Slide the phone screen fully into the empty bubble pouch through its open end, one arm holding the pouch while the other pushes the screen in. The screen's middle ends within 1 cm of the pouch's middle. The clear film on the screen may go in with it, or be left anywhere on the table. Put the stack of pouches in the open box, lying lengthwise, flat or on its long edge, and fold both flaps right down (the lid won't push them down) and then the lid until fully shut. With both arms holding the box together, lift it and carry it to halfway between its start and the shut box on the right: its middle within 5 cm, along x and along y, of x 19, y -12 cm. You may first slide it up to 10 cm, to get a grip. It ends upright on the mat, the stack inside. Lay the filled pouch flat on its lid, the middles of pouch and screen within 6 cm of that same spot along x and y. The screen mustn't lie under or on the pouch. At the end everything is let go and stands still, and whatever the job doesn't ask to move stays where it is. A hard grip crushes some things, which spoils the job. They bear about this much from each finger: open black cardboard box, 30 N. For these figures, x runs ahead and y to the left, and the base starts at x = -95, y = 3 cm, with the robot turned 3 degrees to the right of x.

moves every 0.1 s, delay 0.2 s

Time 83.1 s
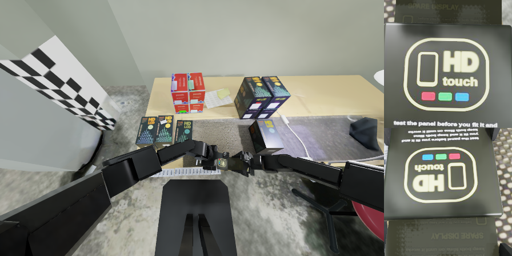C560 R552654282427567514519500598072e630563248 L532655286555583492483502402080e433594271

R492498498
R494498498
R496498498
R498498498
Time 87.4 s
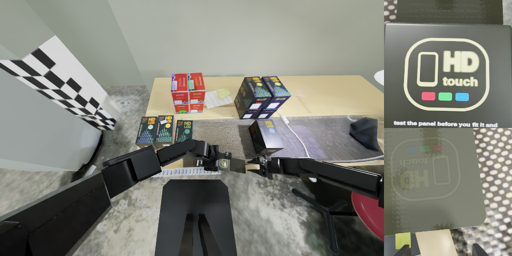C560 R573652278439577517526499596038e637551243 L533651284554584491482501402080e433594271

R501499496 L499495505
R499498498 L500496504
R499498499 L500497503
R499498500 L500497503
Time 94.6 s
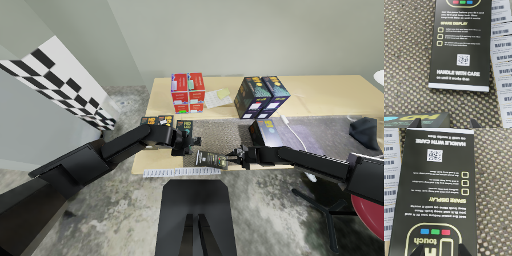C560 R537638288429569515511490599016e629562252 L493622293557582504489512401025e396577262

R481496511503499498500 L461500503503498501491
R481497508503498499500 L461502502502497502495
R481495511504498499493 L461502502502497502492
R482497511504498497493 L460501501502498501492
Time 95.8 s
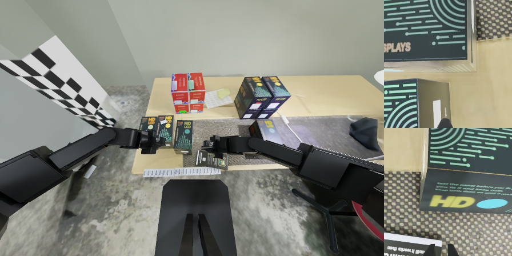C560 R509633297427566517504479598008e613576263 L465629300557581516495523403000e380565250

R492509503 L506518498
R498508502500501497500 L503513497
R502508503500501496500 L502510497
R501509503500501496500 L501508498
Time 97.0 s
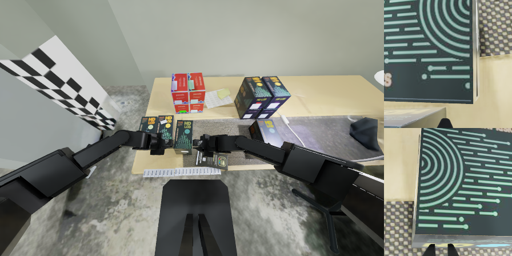C560 R499634299428567518504479598008e605581266 L470636301557581515495521402000e385571252

R508509500 L498502499e502503497
R508509499 L498502499
R507507500
R505505499 L498502498
R503503498 L498501498
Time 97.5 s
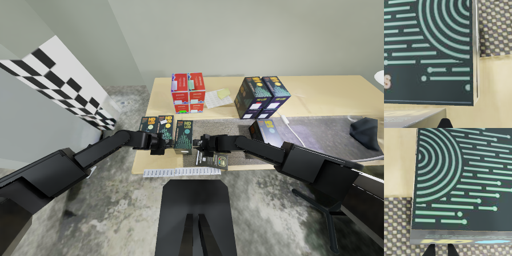C560 R500635300429568518504478598008e605581266 L470637301557581515495521402000e385572252

R502502497 L498501499
R502501497 L499499500
R502501498
hold
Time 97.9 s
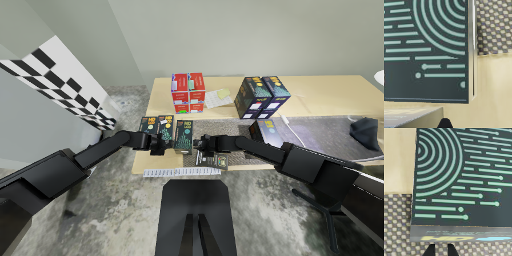C560 R501636299430569518504479598008e605582266 L470637301556581515495521402000e385572252

hold
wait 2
R493499499 L507499499500501500500
R485498499500502500500 L514499499500502500500
R481497499 L519496499
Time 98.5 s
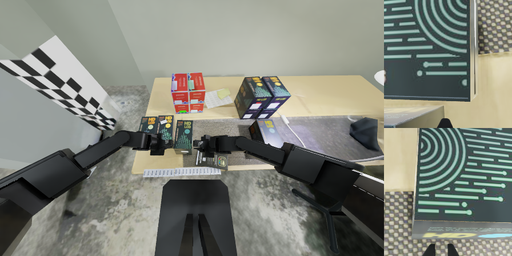C560 R501637300430569519505479598008e604582266 L470638301555582515495521402000e386573252

R477494496 L517494501
R486495499 L510495500
R488495500 L510495500
R488495491 L510494491
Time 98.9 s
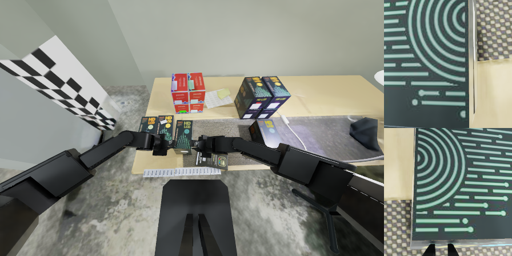C560 R498637300432570520507479597008e602584266 L472638301554583515494521402000e387574252

R488494482 L509494482
R487493473499498503500 L508494473499502498500
R486491468499497504500 L507493468499503498500
R487491468500497503500 L508493469499503497500
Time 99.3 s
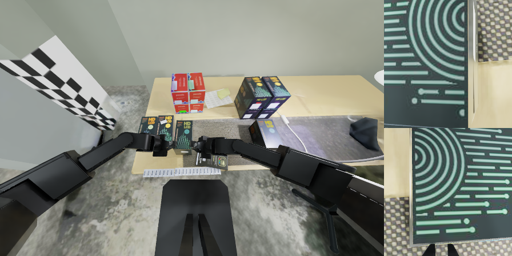C560 R498637296433571522509478597008e603585263 L472638296553583516496521402000e386574249

R487490467499497503500 L508492470499503497500
R487490467499497504500 L508492471500503497500
R487490467499497504500 L508492470500503497500
R488490477499497504500 L509492479499502497500
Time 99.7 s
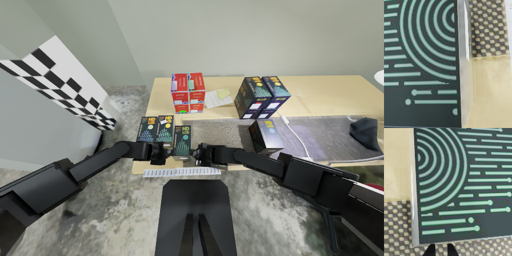C559 R501637289433571521507478597007e607586262 L475637289553583516496521402000e388572244

R488490487499497504500 L509492488500502497500
R497491494500498503500 L502493495500502497500
R505492494500498503500 L494494495500502497500
R505494505506498502516 L494496507
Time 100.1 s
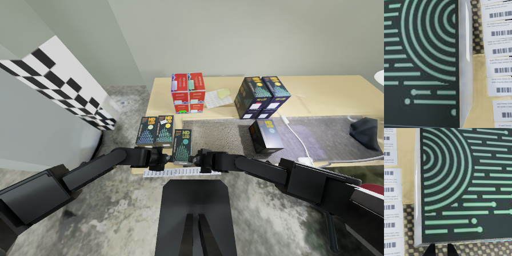C559 R501637285432570520507479597007e608587260 L475637285554583515496521402000e387571242

R502497517512499500516 L496499519
R499500523513500500527e497501501 L499499531
R500502526513500500520e496501502 L500498536
R500502526512501500529 L503498531
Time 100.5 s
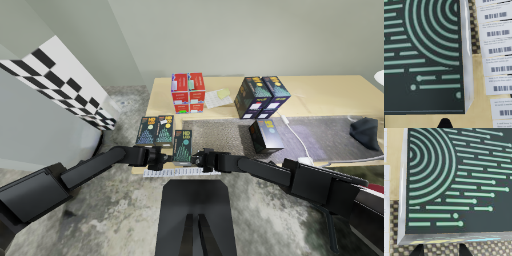C559 R503636289430566528504465594031e610586259 L473637289555582514494520402000e387571244

R498500523511500500520 L501499527
R497499519508500500510 L500498523
R492498512504500500500 L505497514
R487496509 L510497507
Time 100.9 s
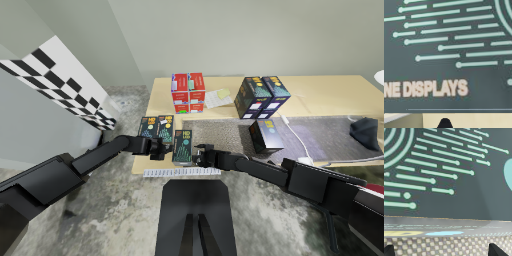C559 R504638296431562538504452587059e609586259 L474637298555582514495520402000e389572249

R485493508 L512496504
R487491508 L510493504
R489489508 L509491503
R486487508 L512490503
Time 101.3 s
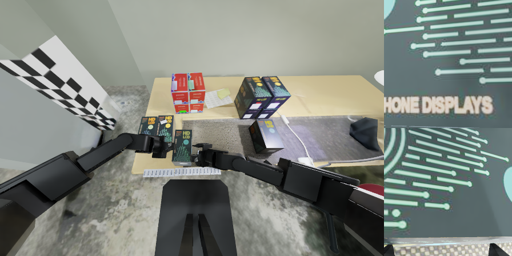C559 R502638297431562538504452587059e607587260 L476638299554583514495520402000e391574250

R484484508 L513489503
R485485508502499502500 L513489503501502497500
R486486507502499503500 L513489503501502497500
R487486506502499504500 L513490502501502497500
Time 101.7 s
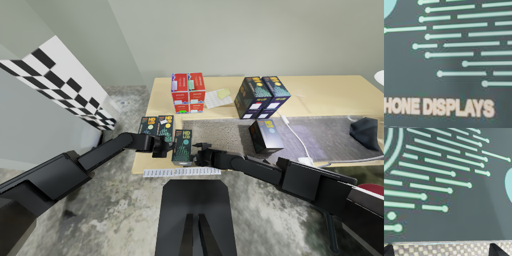C559 R501639297434564538503451587059e606588260 L475638299553584515496519402000e391574251

R487486506502499504500 L513491501501502496500
R487486506502499503500 L513491501501502496500
R487486506502499503500 L513491501501502497500
R487486505502499504500 L513491501501502497500
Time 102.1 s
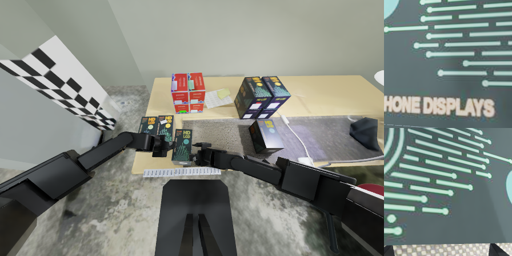C559 R501639298434564539504451587059e606588261 L475637299552584515496519402000e391574251

R487486505502498504500 L513491501501502496500
R487486505502498504500 L513491500501502496500
R487486505502499503500 L513491500501502496500
R487481505502499503500 L513486500501502496500
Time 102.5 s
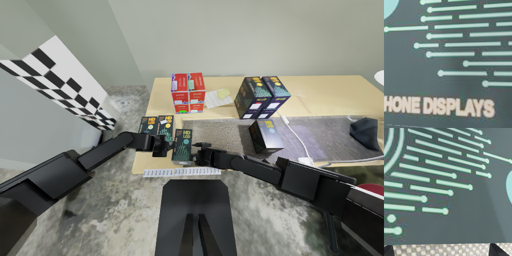C559 R501639298434564539504451587059e606588261 L475637300552584515496519402000e391574251

R486476505502498504500 L513481500501502497500
R484468505502498504500 L514474501502502497500
R484461506502498505500 L514467502503503496500
R487456507503497507500 L519465504503503495500
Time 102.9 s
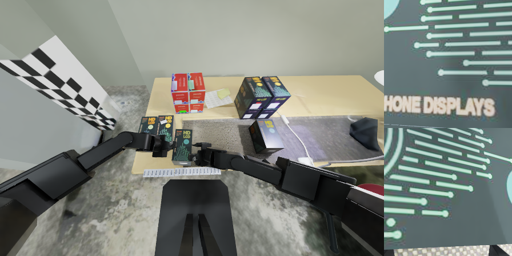C559 R502638297436566539503452588059e607587261 L476636299551585514497518402000e391573251

R494455509504498506500 L526465505503503495500
R505459511503498506500 L538469508503503495500
R514464514503497506500 L549473510502503495500
R509471513504498504500 L545477507502503494500
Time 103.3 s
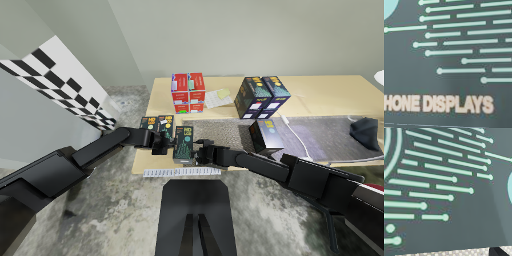C559 R505629299434565538504453588059e611583262 L479628301550585515497519402000e392573254

R508475511503498504500 L544482506502504494500
R508475509502497506500 L544487506501503496500
R518475513503497505500 L554485508501503494500
R518476513503497506500 L554485509501503494500
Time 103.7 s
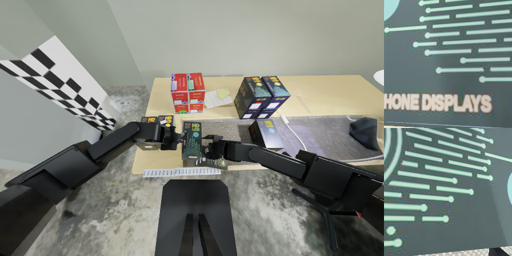C559 R517627303435566539504452588059e619576261 L491625305551585515497520402000e400578260

R516478513503497506500 L552487508500503495500
R515481512502498505500 L552489508500503496500
R516482514502498505500 L552489508501503495500
R516482514503497505500 L552490508501504495500
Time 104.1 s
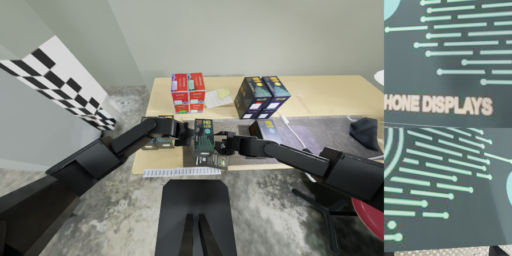C559 R532626307435565539504452587059e628567258 L506624309551584515497519402000e412584268

R515483514503497504500e509487496 L551490508500503496500
R515486515503498505500e507489496 L551492509501503496500
R515489514502498506500 L551493508501503496500
R511493509501498504500 L547495502500504496500
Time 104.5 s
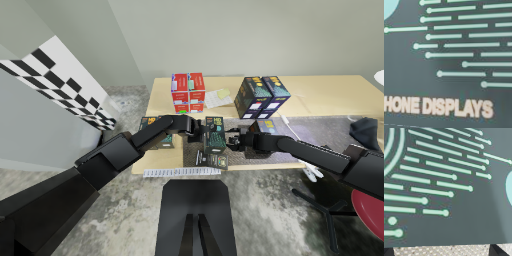C559 R545625313435565539504451587059e634560256 L520625315552584516498521402000e424587274

R508496511502498504500 L544498503501504496500
R504497511503498505500 L540498504501503496500
R497495509502498504500 L533495502500503497500e526502507
R491496506502498504500 L527496499500503496500
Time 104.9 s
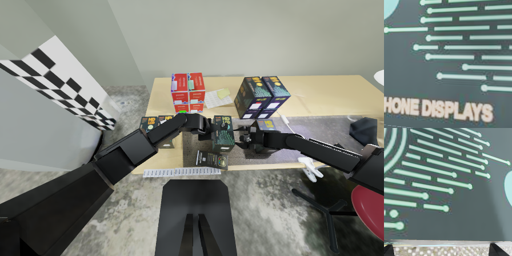C559 R557629315435565539504452587059e637556254 L531629318552584515497520402000e435588278

R488499506502497505500 L525499499501502495500
R484496504501497505500 L522497497500502496500
R480498503501498504500 L519499494500502497500
R476499502502497505500 L517500493500503497500
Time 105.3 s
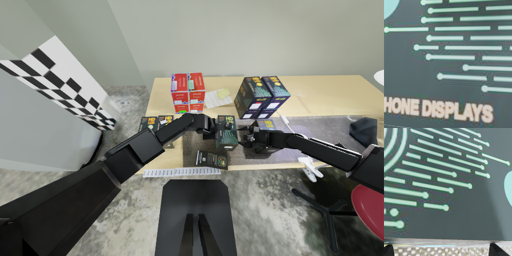C559 R561632317435565540504451587059e637556254 L535632319553584516497520402000e439589279

R475498501502497505500 L517499492500503497500
R475497501501497506500 L517498492500503497500
R475497501501497506500 L519498490500503496500
R475497500501498505500 L518498490499503496500
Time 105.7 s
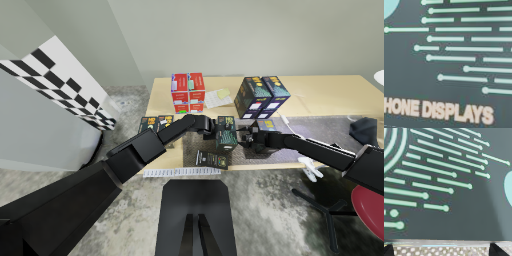C559 R561634318435565540504450587059e636557254 L535634320552584517497521402000e440589279

R474497499501497505500 L519498489499504496500
R474498499501497506500 L520499489499504496500
R474498499501497506500 L520498489500503497500
R473494499501497506500 L519495489500503497500
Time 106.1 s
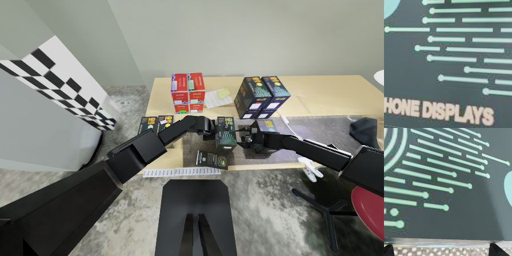C559 R561637318436565540504450587059e635558255 L535637321552584517498521402000e441589279

R473492499501497506500 L519493488499504496500
R471491498501496506500 L518493488499504496500
R471491498500496506500 L518493488499503496500
R471491498501496506500 L518493488499503496500
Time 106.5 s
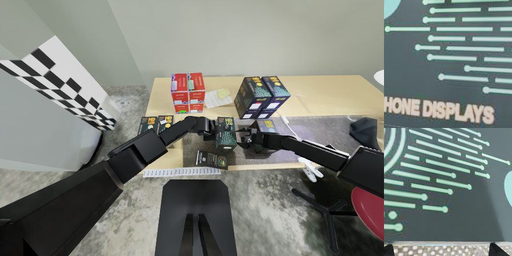C559 R561638318436565541504450586059e635559255 L535638321552584517498521402000e441589280

R471491500501497506500 L518493488499503496500
R471491499501497506500 L518493488499504496500
R471491499501496506500 L518493488499504497500
R471491498501496507500 L518493489499503497500
R471490498501496507500 L518493488499503496500
R471490498501496506500 L518493488499503496500
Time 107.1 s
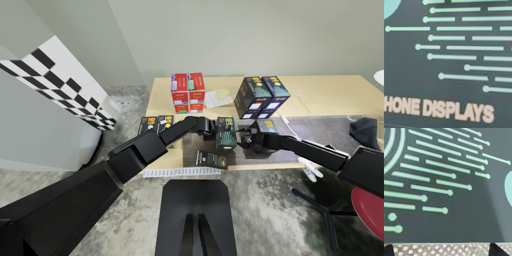C559 R561638318436565541504450587059e635559255 L536638321552584517498521402000e441589280

R471490498501496506500 L517493488499503496500
R476493499501496506500 L513495492499504496500
R480495500501496506500 L510497495499504496500
R485494500500497506500 L502499498500503498500
R490493500500497505500 L494499501
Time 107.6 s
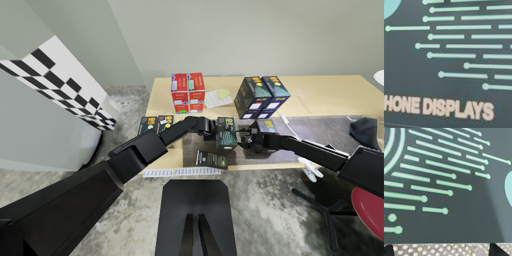C559 R562638318435565541504450586059e635559255 L536638320554582516497521402000e441589280

R498486499501498504500 L484498497500502499514
R507480498501499503500 L475497493500501500509
R511472491 L473496482500501500531
R511467487 L476498470498501501524
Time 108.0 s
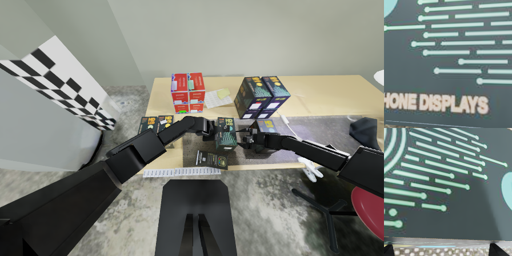C559 R562636317431562539504450587059e636556254 L533637319556581514495521402009e438590278

R502474488 L487495475498501499514
R499479485497501502500 L496496476497503499530
R500479481492503502500 L498499472494504500529
R501479481494502502500 L498503471494504500516
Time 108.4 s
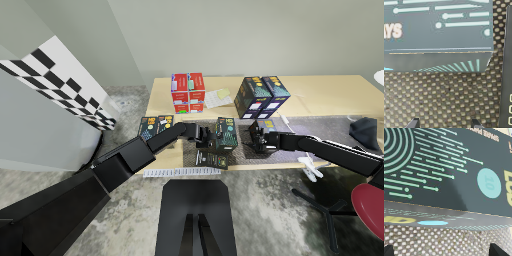C559 R567627312432562539507452588059e642548249 L527637309556583510493516402045e431591272

R503482485494504501500 L497507469494504501530
R499488482489505502500 L498507465492504502529
R498489484491503502500 L500506467493504501516
R501488484491505501500 L502514474495504500514
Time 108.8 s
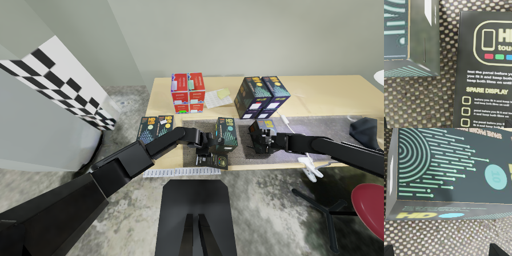C559 R570622304434567535513465593059e645541246 L527639297555583499489506401086e430593269

R502487479488507502500 L504519480496503500512
R500489484493503501500 L502517488497501502507
R499490487493503501500 L502517493
R498489486491505502500 L507515497
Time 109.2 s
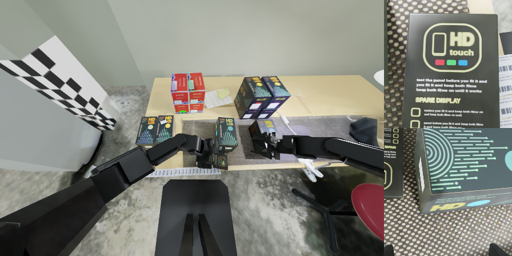C559 R573619298437572531521478595059e646536243 L528645289555583492486500401098e431595266

R500489485492504501500 L506517497
R500492490495502501500 L503512497
R497493492496501502500 L501505498
R497494491495502502500 L501501498
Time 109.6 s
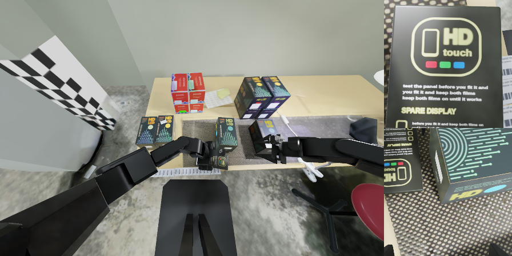C559 R574617294439574527527488595059e647532241 L530650289554584492485500401098e433595266

R499494490496502501500 L502500498
R498494491496502501500 L502500498
R498494491495502501500 L502500498
R497494492495502502500
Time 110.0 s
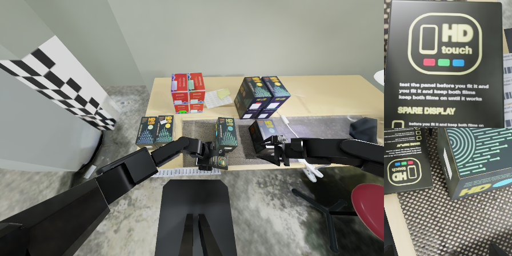C559 R574616291439576524531495595059e648530241 L530651289554584492485500401098e433596266

R498495493496501501500
R497496495
R496496497
R496497497
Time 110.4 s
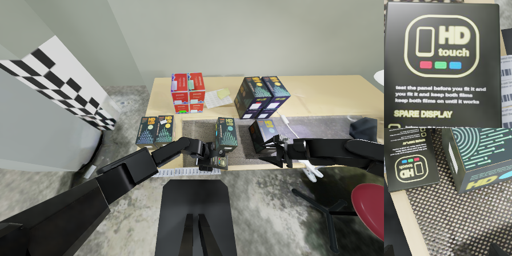C559 R575615289440577522534499594059e648528240 L530651288554584492485500401098e433596266

R496497498
R496497498
R496497498
R497498498
R498498499
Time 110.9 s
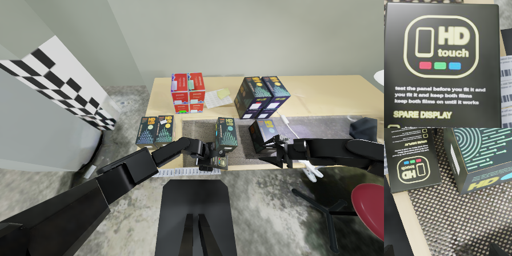C559 R575615289440577522533499594059e648528240 L530651288554584492485500401098e433596266

hold
hold
hold
hold
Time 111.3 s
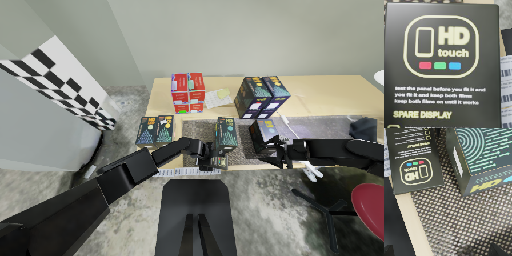C559 R574614288439576522533500594059e648528240 L530651288554584492485500401098e434596266

L500502502
L499504503
L498506504
L498505504
L499504503
L500502503
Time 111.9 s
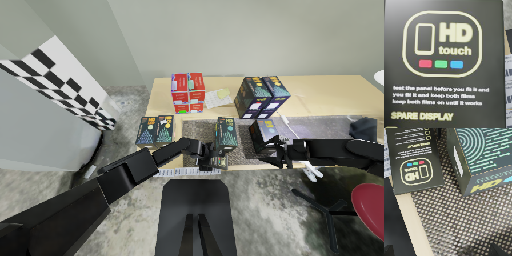C559 R574614288439576522533500594059e648528240 L530653288555583491486499401098e434596266

L500503503
L500503503
L499503502
L499502502
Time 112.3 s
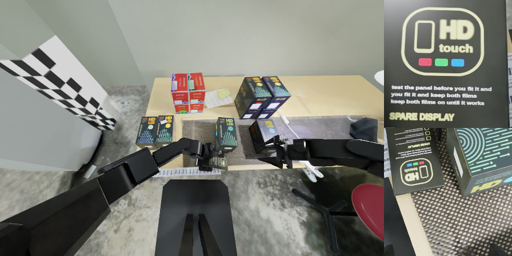C559 R574614288439576522533500594059e648528240 L530654288555583491485500401098e434596266

L499502502
L499502502500500501466
L499502502500500501466
L498502500500501501480
L497502500500501501485
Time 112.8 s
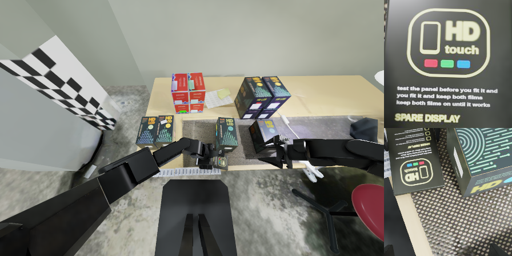C559 R574614288439576522533500594059e648528240 L530654289555583492486500401081e434596267

L498502499500500501485
L498502499500500501485
L498502499
L498501500
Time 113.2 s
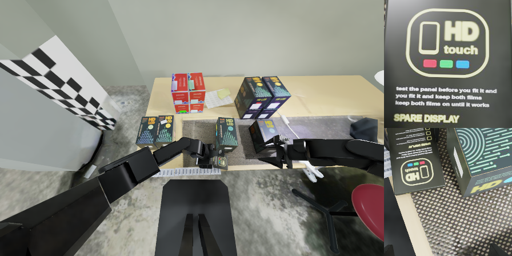C559 R574614288439576522533500594059e648528240 L530654289555583492485500401080e435595267

L498502500
L498502499
L498502499
L498502499
L498501499
L498502499
L498496499
L498490498
L498477498
L500465499
L501454501501500497490
L499451504502500497490
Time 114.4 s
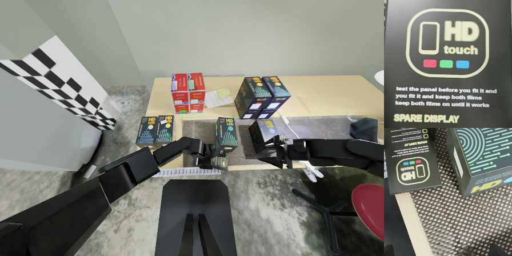C559 R574614288439576522533500594059e648528240 L531649287552585490484498401080e434595267

L498450505503500498490
L499448506503499497490
L504451516503499497490
L507458521503499498490
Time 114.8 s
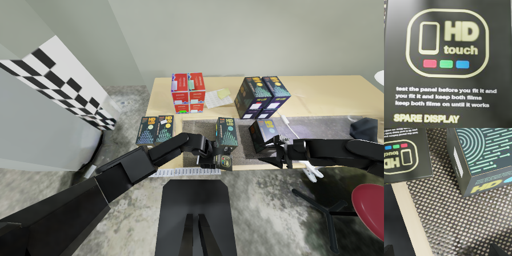C559 R574614288439576522533500594059e648528240 L531632286553584489484497401080e433594268

L514473532504497498490
L522483533502498496490
L516493524
L512497528500497500490
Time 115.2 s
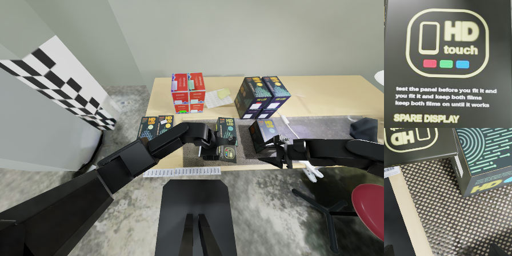C559 R574614288439576522533500594059e648528240 L535623295554584491485499401080e436592274

L515497532501496500490
L515493527501497499490
L515493528
L514497531500497499490
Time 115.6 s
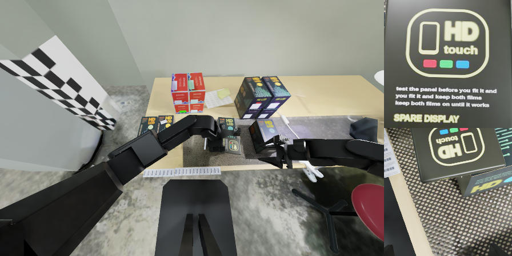C559 R574614288439576522533500594059e648528240 L541624304554584493488499401080e443589280

L512495528501497499490
L511494524501498499490
L510496522
L511495523501497500490
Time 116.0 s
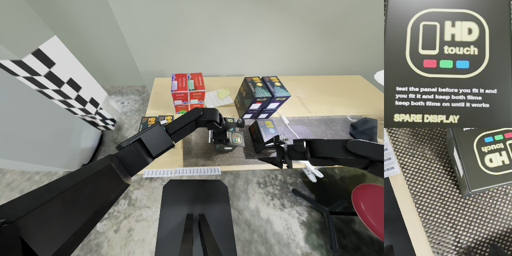C559 R574614288439576522533500594059e648528240 L546625312554584493490498401080e449586285

L510493520502497499490
L506494513
L503497510
L502498510
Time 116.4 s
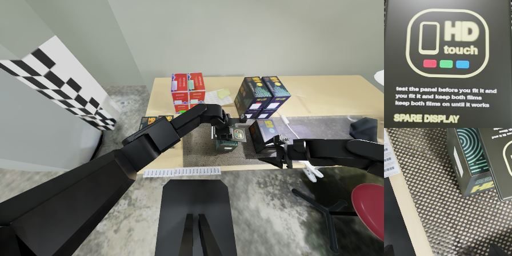C559 R574614288439576522533500594059e648528240 L549626318554584495492499400080e453584288

L503499509
L503498507
L502497505
L502497505e499493506
